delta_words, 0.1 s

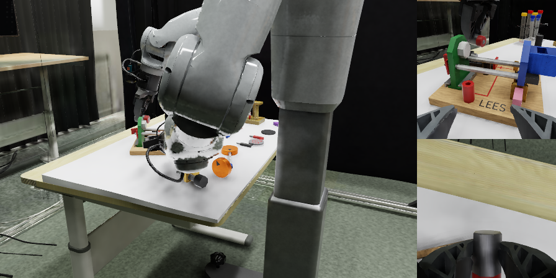R -230 311 1149, -32 94 7, 21 0 98, 25. L -124 323 930, -33 27 91, 94 0 34, 49. Camera 389, 0 32 95, 100 0 0

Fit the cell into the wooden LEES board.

R right 25 down 8 near 18 tipnear 1 ccw 10 tipright 3 close 25 L right 0 open 1
